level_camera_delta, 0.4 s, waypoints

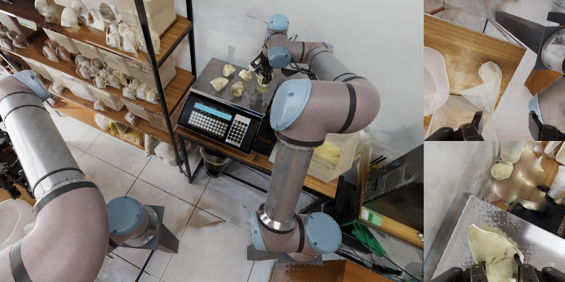R 265 836 789, 3 100 3, 0 3 -100, 35. L -534 685 187, 17 84 -52, 97 -22 -4, 60. Camera 1058, 2 88 48, 100 -2 0

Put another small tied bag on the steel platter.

R499516498499500500540 L500500500500500500501
